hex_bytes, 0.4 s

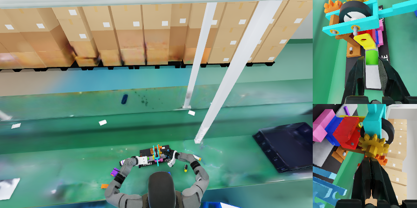R 43 1015 384, -87 34 35, -32 -94 11, 0. L -80 1024 338, 66 65 37, 15 38 -91, 18. Camera 1129, -1 75 66, 100 1 0

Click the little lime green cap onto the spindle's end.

800800800800800800FFF86D77482887D7F284DFFF
